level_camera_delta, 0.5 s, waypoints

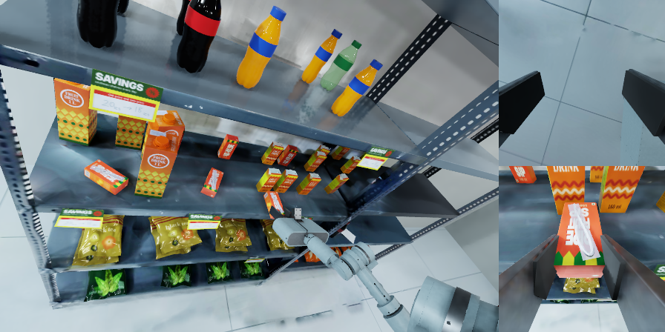R 396 588 503, -21 51 83, 97 0 25, 40. L -356 974 -266, -16 97 18, 82 3 57, 88. Base. Head -42 52. Camera 614, 30 62 72, 90 -43 0

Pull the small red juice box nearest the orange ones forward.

R500500500500500500535 L500500499500500500499 B500500500
